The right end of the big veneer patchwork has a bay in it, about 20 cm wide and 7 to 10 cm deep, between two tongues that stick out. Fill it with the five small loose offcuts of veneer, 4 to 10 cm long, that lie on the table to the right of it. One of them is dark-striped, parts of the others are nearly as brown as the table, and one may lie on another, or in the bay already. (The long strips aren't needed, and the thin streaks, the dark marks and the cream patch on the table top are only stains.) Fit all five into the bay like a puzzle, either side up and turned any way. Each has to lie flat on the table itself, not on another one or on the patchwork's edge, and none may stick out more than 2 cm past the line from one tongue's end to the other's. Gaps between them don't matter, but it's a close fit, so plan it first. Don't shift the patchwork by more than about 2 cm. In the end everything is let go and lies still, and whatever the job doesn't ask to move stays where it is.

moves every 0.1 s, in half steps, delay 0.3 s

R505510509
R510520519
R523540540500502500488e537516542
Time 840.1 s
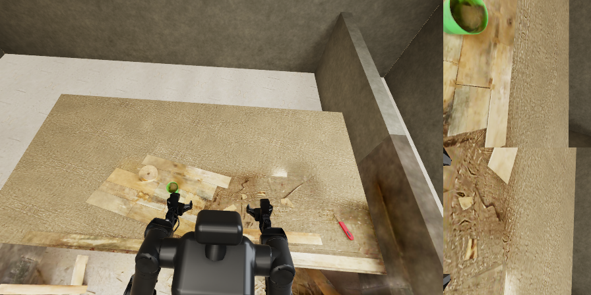C557 R558831365494558581600501506107e561788238 L448833374519559579598499478106e421788249

R532554557498504498488e549520559
R538566568498504496480
R535568577500504498487
R537574578498504498482e530520589
R535572581498504500488e535514595
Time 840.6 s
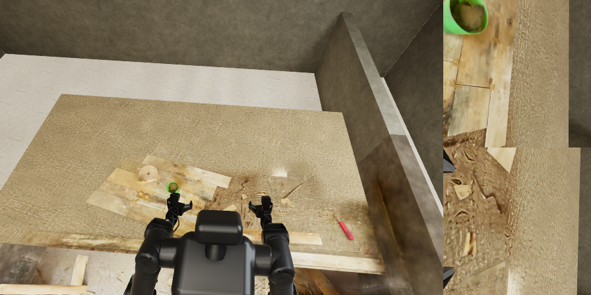C557 R564841375497559581600501504092e567791248 L448833374519559579598499478106e421788249

R534562573500504498485
R527554563498504498491
R517540544498502498492e517500559
R512524533e521496542
R508512515
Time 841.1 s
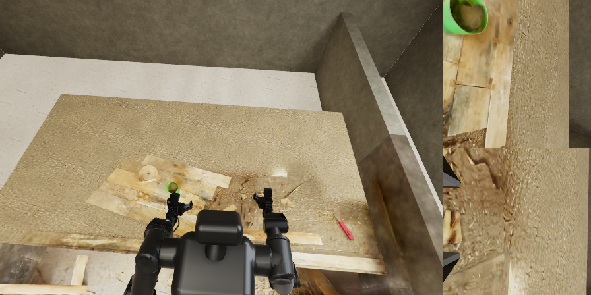C557 R572857391500560580600500500071e571795266 L448833374519559579598499478106e421788249

R501504506
hold
hold
hold
hold
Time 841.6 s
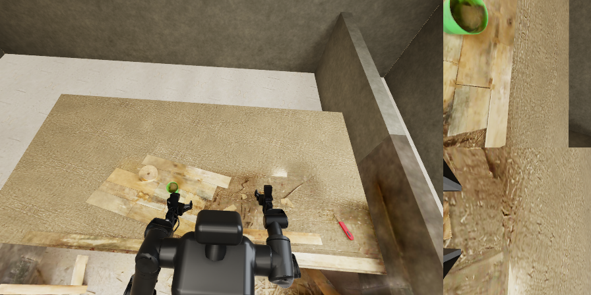C557 R573862397501560580600500499066e573795274 L448833374519559579598499478106e421788249

R500510504
R501518506
R498524504
R498524504500498502500e512496517
R498518502e518494514
R502512502
R498506502500498498492
R500504500500500500492
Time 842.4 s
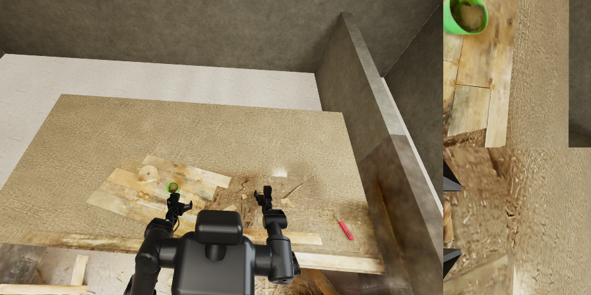C557 R574866398500560580600501500066e573795276 L448833374519559579598499478106e421788249

R500500500500500500484
R500500500500500500484e514496502
R500500500500500500484e516494502
R498500498498498498484
R500492498498500500492
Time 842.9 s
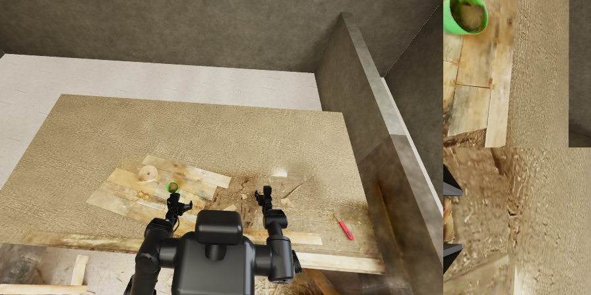C557 R574867398500560580600500500050e575794277 L448833374519559579598499478106e421788249

R500484498500500500492
R504476500502500500492
R502474498
R504482500
R502492500
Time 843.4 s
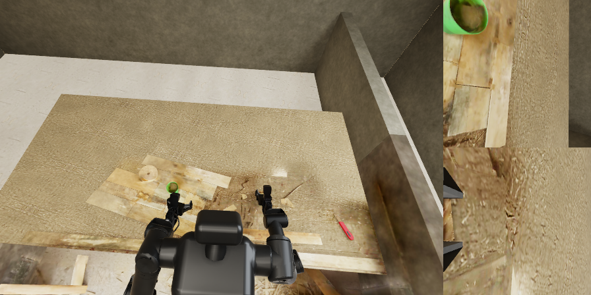C557 R573865398499560580600500501050e577794277 L448833374519559579598499478106e421788249

hold
hold
R484488498
R466476500
R424482502500500502490
R394494504
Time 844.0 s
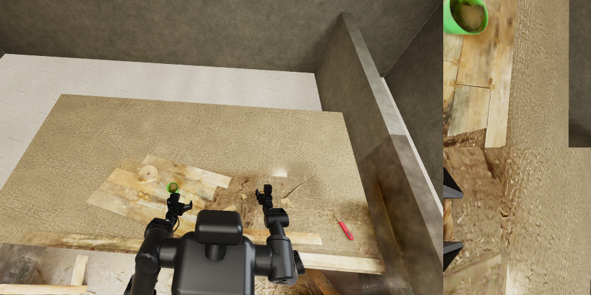C557 R573862398500560580600499500050e576794276 L448833374519559579598499478106e421788249

R370500504
R366498509500500502490
R362496509e455508529
R362498507500500502490e460504535
R364500509
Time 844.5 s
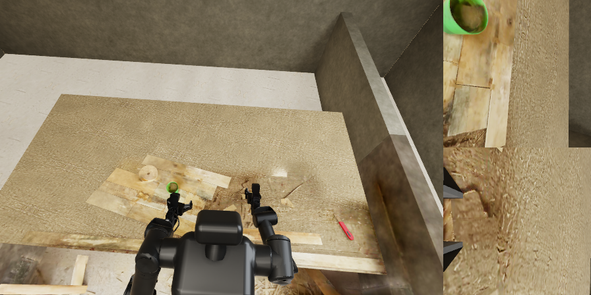C557 R549860399501560580600500499050e567796277 L448833374519559579598499478106e421788249

R360504508
R380512505500500500490
R398516505e459492547
R430518504e487490548
R454516505
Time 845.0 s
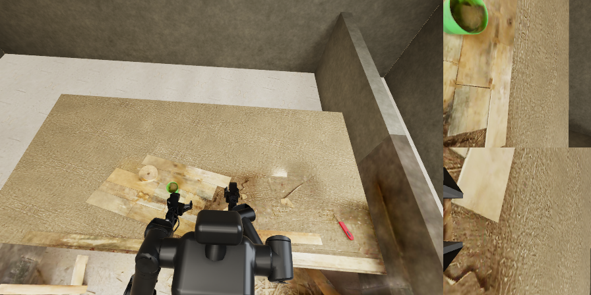C557 R520861401502560580600500498050e554797284 L448833374519559579598499478106e421788249

R480518502
R492516501
R500512500e519494524
R500508500e523494526
R504504502
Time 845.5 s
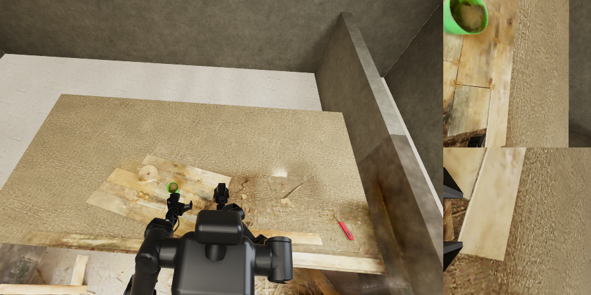C557 R506866401501560580600500498050e549795292 L448833374519559579598499478106e421788249

hold
hold
hold
hold
hold
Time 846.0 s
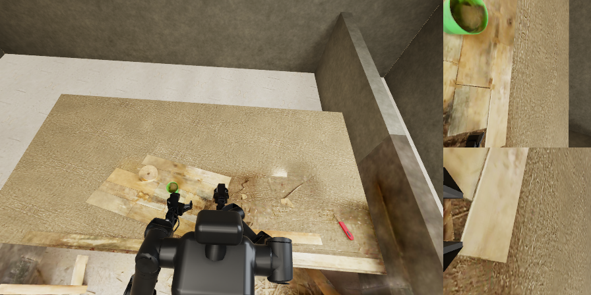C557 R506866401501560580600500498050e551795295 L448833374519559579598499478106e421788249

hold
R500500500500502500514
R500498500500502500507
R498496500
R498496500e518496516
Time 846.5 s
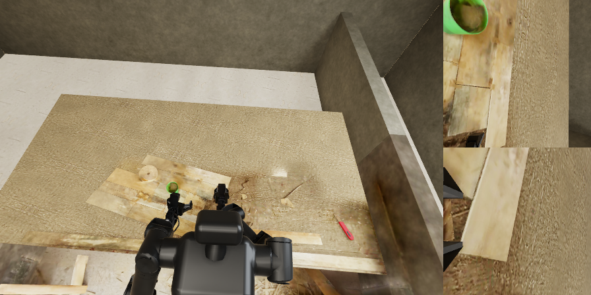C557 R506867401502560580600500498051e552795295 L448833374519559579598499478106e421788249

R500488500e528494517
R500474504
R499468494498504500500
R504470481494512501500
R512484460486524502500
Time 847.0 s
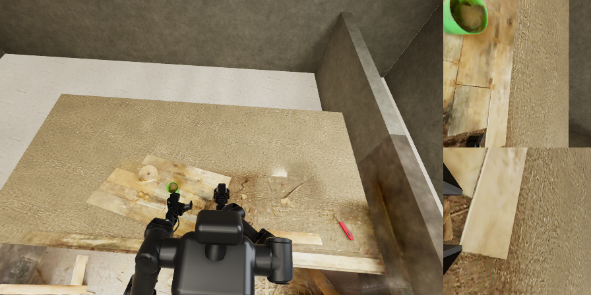C557 R507865401502561580600500497057e554794297 L448833374519559579598499478106e421788249

R516494446480534504500e502504484
R515500434477538509505e498506480
R517500434479538506505
R520504429477542509506
R518506426477544513500
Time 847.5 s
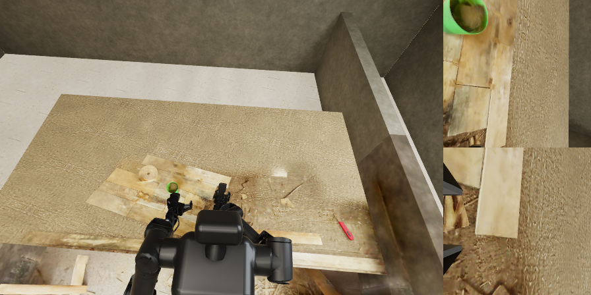C557 R510860391519571568596500474058e555795293 L448833374519559579598499478106e421788249

R520506425477544515505e492506469
R520508425478544517500e499504472
R519508437483536512500
R516512442487532511500
R511512458491524511500
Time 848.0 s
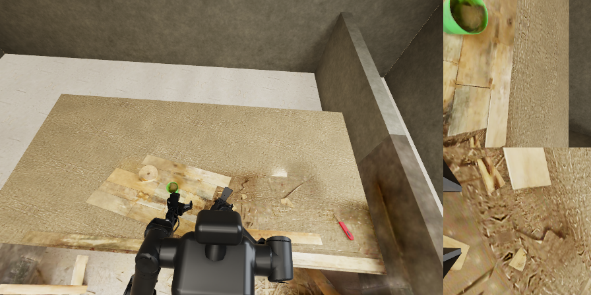C557 R515861375532584544581500442065e552797286 L448833374519559579598499478106e421788249

R507510471493516507500e509500493
R504504485496508502500e513500505
hold
hold
hold
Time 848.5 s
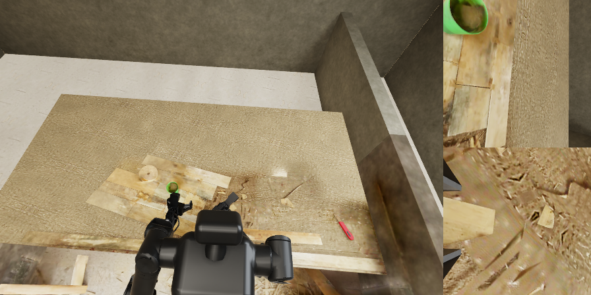C557 R518864364532590529567500426066e551797281 L448833374519559579598499478106e421788249

hold
R509510507
R518520514
R524524517
R522524516e521496524
R513518511e521496524
R507510507
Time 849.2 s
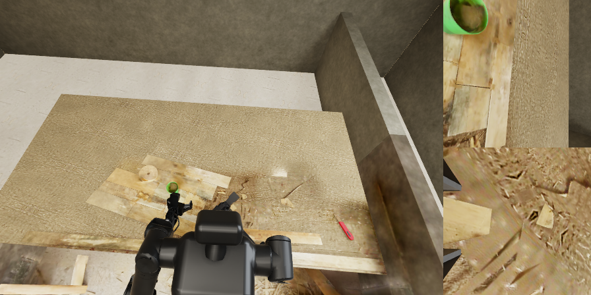C557 R521867366532590529567500426066e553797283 L448833374519559579598499478106e421788249

R498504502500498500492
R500502500500498500492
R500500500500498500484
R500500500500500500488e516496514
R498500500500500500484e518496516
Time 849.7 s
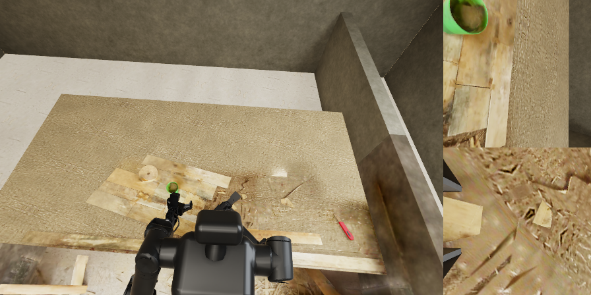C557 R522869367533590529567500426062e555797286 L448833374519559579598499478106e421788249

R502498502500498498484
R502490498500500500492
R500484500500500502492
R500478498500500500492
R502474498
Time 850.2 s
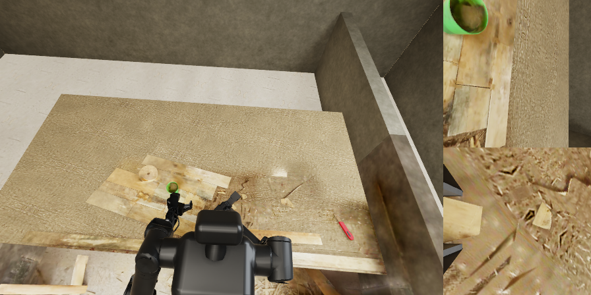C557 R522868368533590530567500426055e557796288 L448833374519559579598499478106e421788249

R500484498e519496512
R500496498e515496512
hold
hold
hold
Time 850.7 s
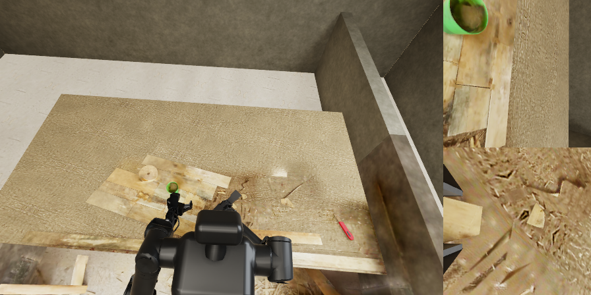C557 R522864368533590530567500426055e559796288 L448833374519559579598499478106e421788249

hold
hold
hold
hold
hold
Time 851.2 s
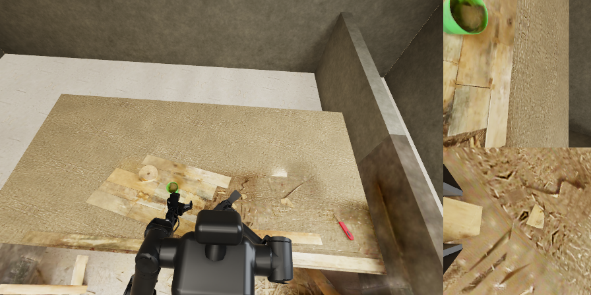C557 R522864368533590530567500426055e560796289 L448833374519559579598499478106e421788249

R490490501498494500490
R478478502498486500490
R453480511502472502490
R435492515502462502490
R423498517500454500490
R419498517500450500490
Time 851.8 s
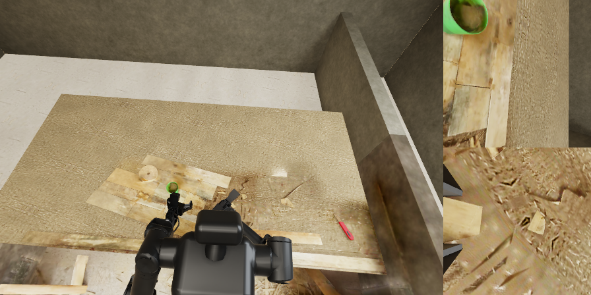C557 R518861368529590532575500433055e561795291 L448833374519559579598499478106e421788249

R415496517502450500490
R418498519502450500490
R425506516500456500490
R439512515500464500490
R457516509500474500490
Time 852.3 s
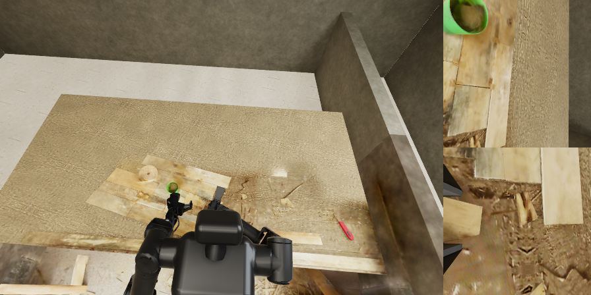C557 R499862371514590541594500467055e559793298 L448833374519559579598499478106e421788249

R472516505500484500490
R486516504500492498490e496490521
R494516501e498492518
R498510502
R500508500
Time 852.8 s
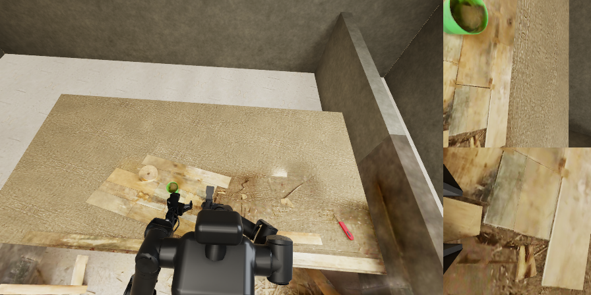C557 R488865374504590543600500491055e555791306 L448833374519559579598499478106e421788249

R498504500
hold
R496500500
R496498500
hold
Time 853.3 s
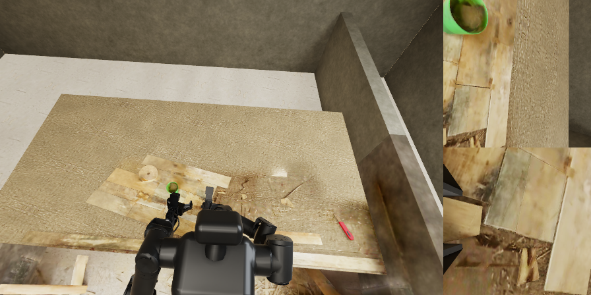C557 R488867374504590543600499492055e555790308 L448833374519559579598499478106e421788249

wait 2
R498500500500500502504
R498502500
R500502500500500500514
R502502500500500500507
hold
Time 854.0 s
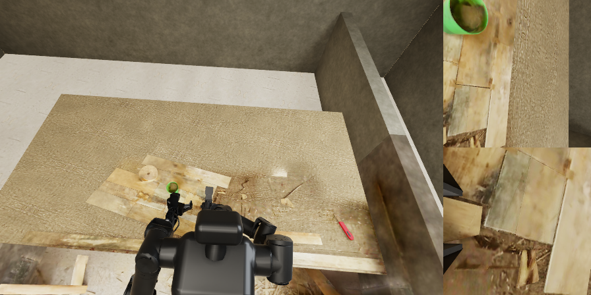C557 R487867374503590543600500492055e554790308 L448833374519559579598499478106e421788249

R500500498
R500488498e512492515
R502478500e516490516
R509470493504492498500
R515470476506486499500
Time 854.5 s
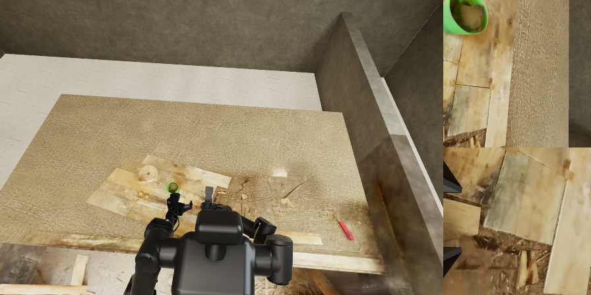C557 R487867373503591542600501491062e557789308 L448833374519559579598499478106e421788249

R528482449508472501500
R540494427510462501500
R550502410512456501500
R550500404512452503500
R553502399512450503500
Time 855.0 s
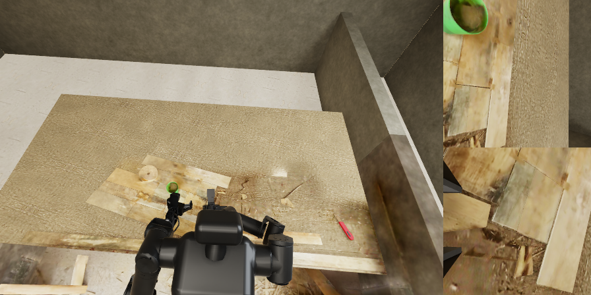C557 R493861366495587549600500510062e571787306 L448833374519559579598499478106e421788249

R555502399513450505500
R557504397511452505500
R557504397509454505500
R550504410507458505495e571454450
R546506424507464505495e555460454
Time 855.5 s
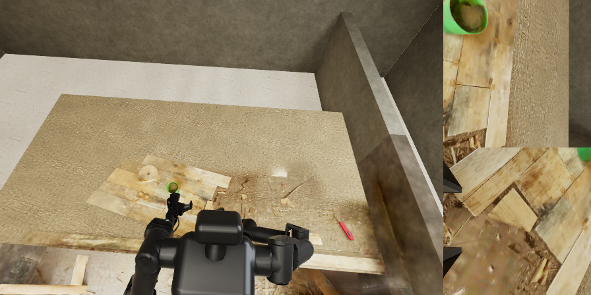C557 R504860345471580553588500548062e595780297 L448833374519559579598499478106e421788249

R532508448505478506500
R522510461500486502500
R512506481500494500500
R507504493
hold
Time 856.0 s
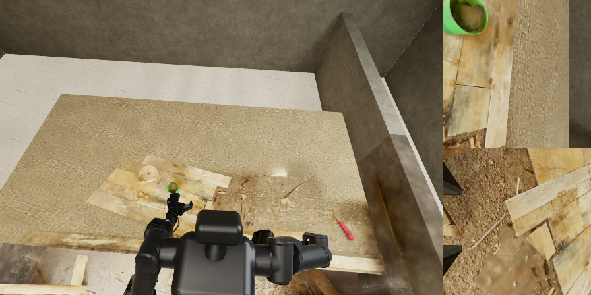C557 R514861327451574545568500573058e610770288 L448833374519559579598499478106e421788249

hold
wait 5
R498512500
R496524502
R494526501498498502500
R494524503
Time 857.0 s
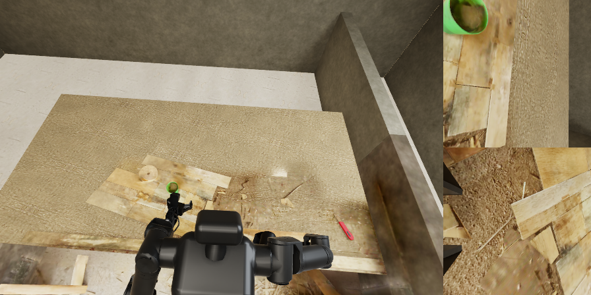C557 R515863326451574546568499574058e610770287 L448833374519559579598499478106e421788249

R498518502
R496512500
R496506498500500500492
R496500498500498500492
R498498500500498500484
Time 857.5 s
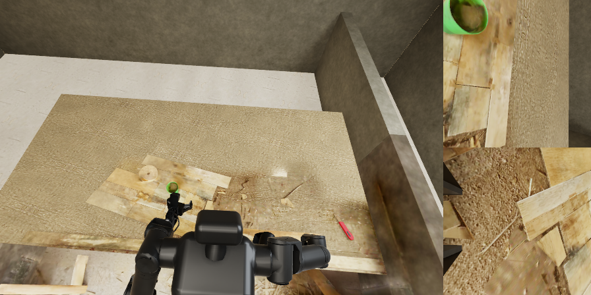C557 R515868327450574545567500574058e608772288 L448833374519559579598499478106e421788249

R498500498500500500484
R500500498500500500484
R500500498500500500484
R500492498498500500492
R500484498498500500492
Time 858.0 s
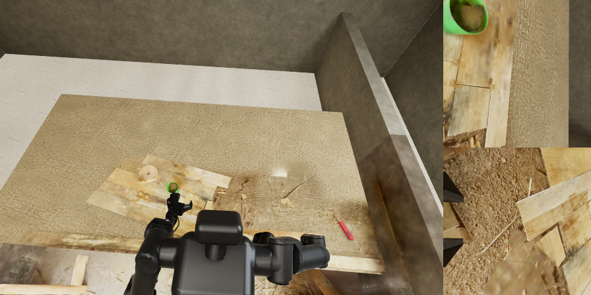C557 R514868327450574545567500574042e608772288 L448833374519559579598499478106e421788249

R498472502502500500492
R499466506
R499478506
R499490506
R499496506
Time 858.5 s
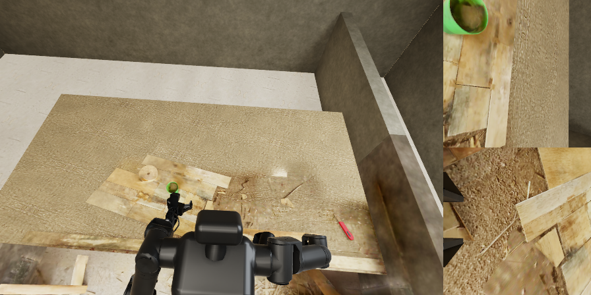C557 R515865326451575544567500574042e609771287 L448833374519559579598499478106e421788249

R499496506
R499496506
R499496506
R498496504
R500498504
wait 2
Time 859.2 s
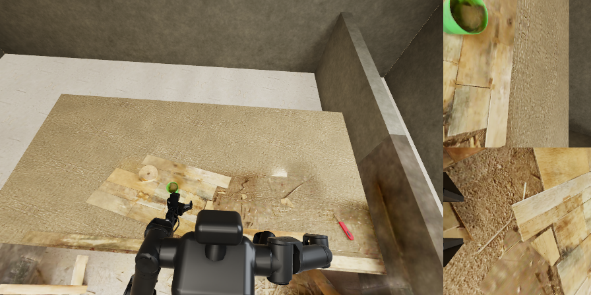C557 R514863326450574545567500574042e610770288 L448833374519559579598499478106e421788249

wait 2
R496490517
R490478533500502500490
R477480569500506502490
R470490590500510502490
R466496610502510500490
R465498617502510500490
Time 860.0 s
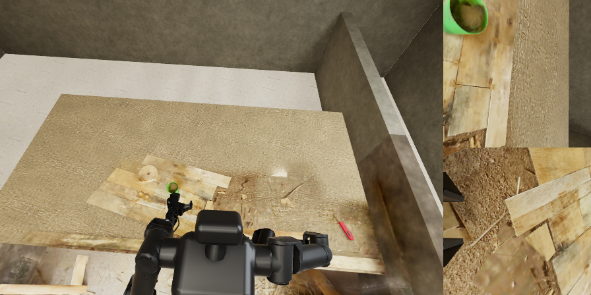C557 R513861333451575545569501573042e608771291 L448833374519559579598499478106e421788249

R463496621502512500490e446532540
R465496621502512500490e440532539
R463500617502512502490
R465504617502512500490
R469508602500510500490
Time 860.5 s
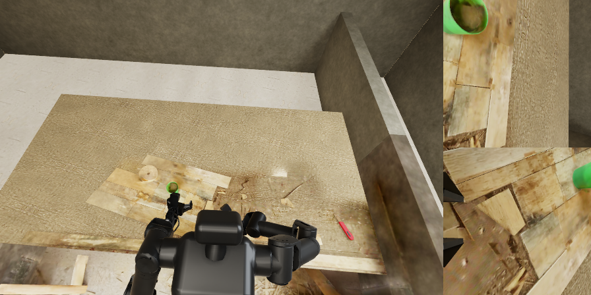C557 R504860361456575550575501566042e596777302 L448833374519559579598499478106e421788249

R474512589500508500490
R485520562500506498490
R487518542500506498490e459514511
R494518519e474512499
R496520500
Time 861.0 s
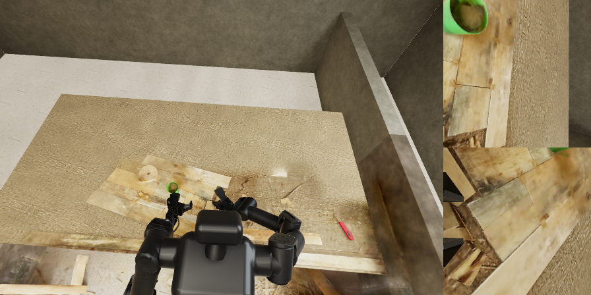C557 R497863384460574553580501559042e582781311 L448833374519559579598499478106e421788249

R499518494
R497512494
R497508494
R497506492
R495504492
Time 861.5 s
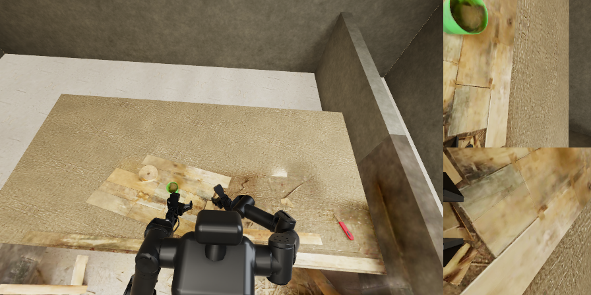C557 R497866388461574554582500558042e577783312 L448833374519559579598499478106e421788249

R495504492
R498502496
hold
hold
hold
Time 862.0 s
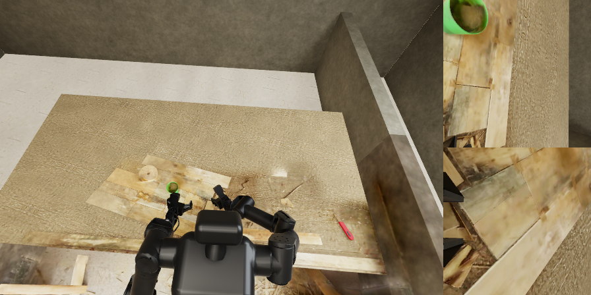C557 R496866387461575554581500558042e577783312 L448833374519559579598499478106e421788249

R500500500500500500514
R500500500500498500507
R500498500
hold
R502486502
R502476502
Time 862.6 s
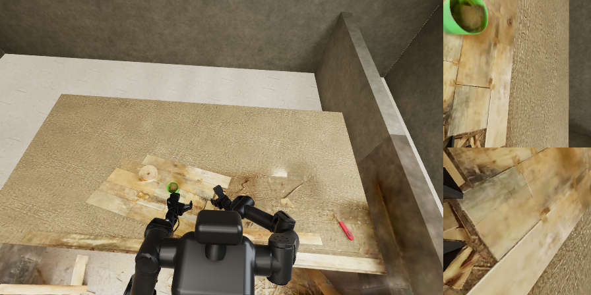C557 R496867387461575554581500559050e577783312 L448833374519559579598499478106e421788249

R517468506502502502500
R533468508502504502500
R565480509500510500500
R585490509500512500500
R606498508500514500500
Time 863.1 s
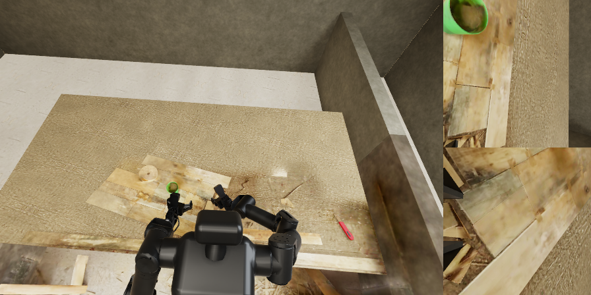C557 R498862387461574554581500558049e581781312 L448833374519559579598499478106e421788249

R611500506500514500500
R614500507500514500494
R614502507500514500494e546488459
R599504507500512500494e534492462
R587508502498510500500
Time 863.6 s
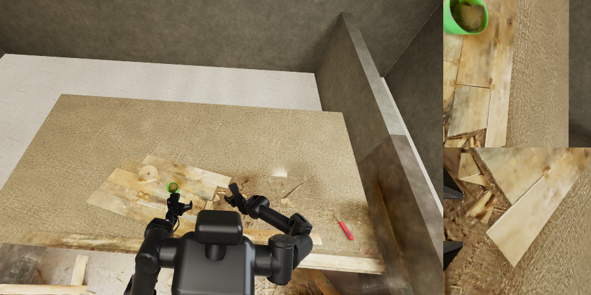C557 R522860389467574559587500549048e594777306 L448833374519559579598499478106e421788249

R561508503498508500500
R545506503500506500500
R518502500
R510504499
hold
